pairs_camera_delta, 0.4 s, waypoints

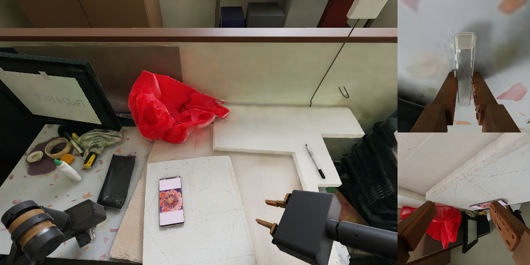R 174 207 490, -56 12 82, -58 65 -49, 50. L -336 291 586, -4 50 86, -87 40 -28, 12. Base. Camera 646, -3 -61 -79

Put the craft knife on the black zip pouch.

R: position x=+0 y=+0 z=+0 grip=-1 | L: position x=-3 y=-8 z=-8 rotation rx=-0.3 ry=+0.4 rz=+1.5 grip=-6
